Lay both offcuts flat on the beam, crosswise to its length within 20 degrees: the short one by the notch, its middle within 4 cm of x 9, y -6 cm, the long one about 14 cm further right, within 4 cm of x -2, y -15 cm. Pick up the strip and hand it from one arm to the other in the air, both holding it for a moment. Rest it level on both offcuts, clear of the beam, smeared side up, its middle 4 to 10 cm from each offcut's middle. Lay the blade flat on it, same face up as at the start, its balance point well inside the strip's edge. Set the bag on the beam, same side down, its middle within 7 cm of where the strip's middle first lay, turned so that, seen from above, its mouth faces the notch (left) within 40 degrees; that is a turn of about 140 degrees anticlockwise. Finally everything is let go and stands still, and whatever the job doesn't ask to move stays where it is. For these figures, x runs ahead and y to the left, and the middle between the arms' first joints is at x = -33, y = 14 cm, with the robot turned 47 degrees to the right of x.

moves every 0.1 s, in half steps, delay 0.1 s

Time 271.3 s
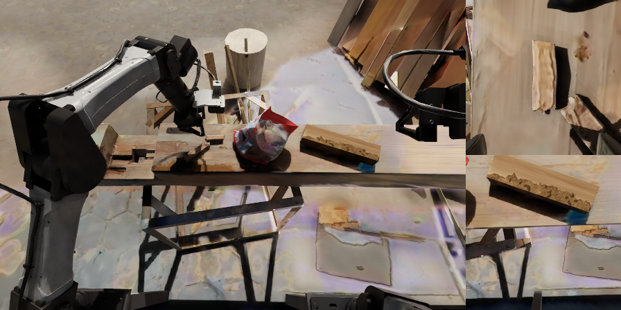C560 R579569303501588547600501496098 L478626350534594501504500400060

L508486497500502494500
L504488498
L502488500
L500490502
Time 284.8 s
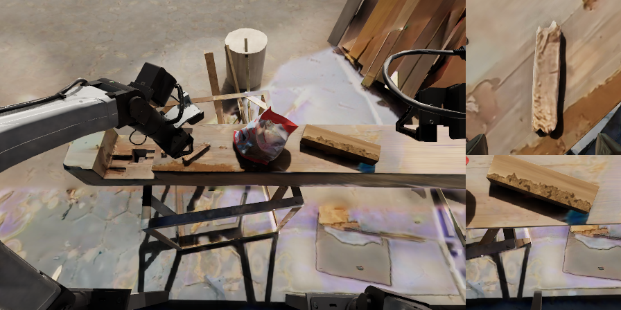C560 R579569303501588547600501496098 L466624332526593525570501428059

L502502500
L502504500
hold
L500504500
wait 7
L498504500
L506524504500502500500
L513544509
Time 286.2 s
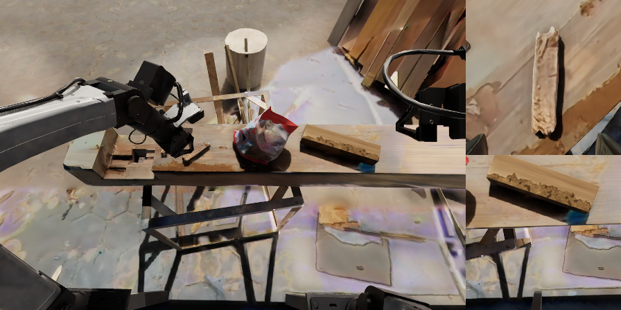C560 R579569303501588547600501496098 L467624333526593526569501428059

L519558511498506502500
L519570509496506504500
L515572509494506504500
L513560509
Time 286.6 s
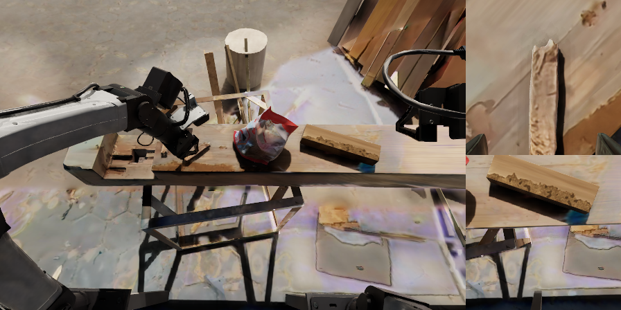C560 R579569303501588547600501496098 L470631335527593526568501427059

L509554509
L510548507
L508542503
L506542500
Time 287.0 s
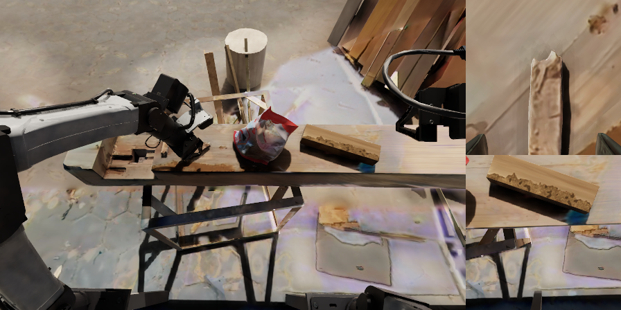C560 R579569303501588547600501496098 L471635337527593526568501426059

L506540498
L504542498
L504544498496502502500
L502538496
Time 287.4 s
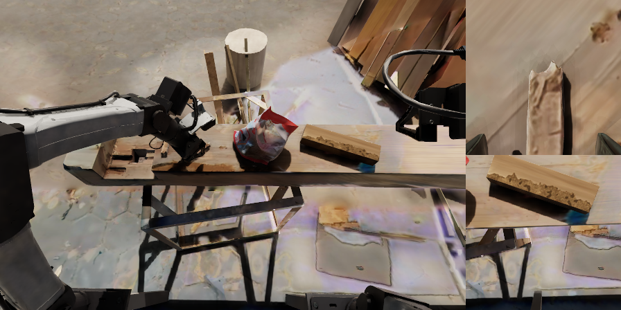C560 R579569303501588547600501496098 L473638338528592527567501426059

L500532494496502502500
L499528492494502504500
L497528492494502504500
L497528490494502504500
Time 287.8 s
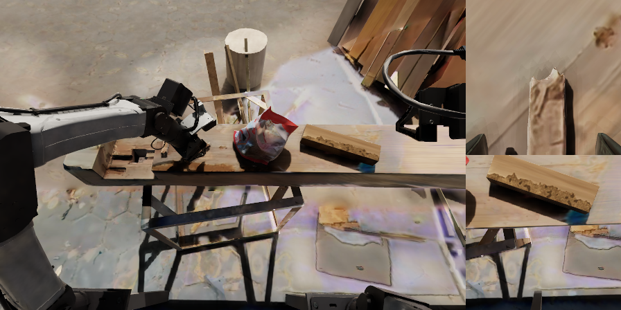C560 R579569303501588547600501496098 L473638338528592527567502426059

L497528490494502504500
L497524492494502504500
L497516492
L498506496
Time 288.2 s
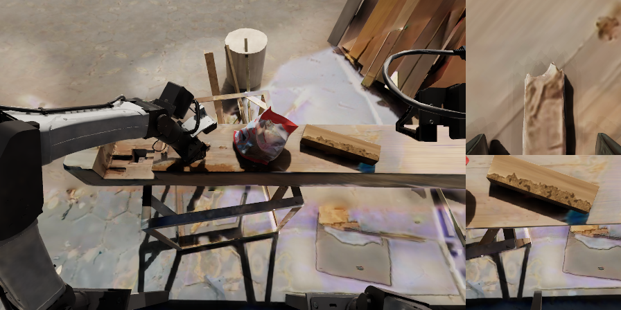C560 R579569303501588547600501496098 L473642338527593525567501425059

hold
hold
L498500498498500500460
L498500498498500500460
